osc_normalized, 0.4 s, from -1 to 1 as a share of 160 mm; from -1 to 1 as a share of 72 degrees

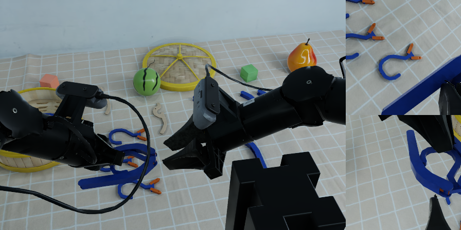R 240 19 206, 14 82 -56, 97 -22 -8, 36. L 267 121 183, 32 -51 -80, -59 -77 25, 5. Camera -111 76 647, 70 -11 -71, -16 -99 0

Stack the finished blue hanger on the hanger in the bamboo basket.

[0.445, -0.281, -0.280, -0.204, 0.084, -0.368, 0.31, 0.508, 0.403, -0.141, 0.062, 0.024, 0.079, 1.00]
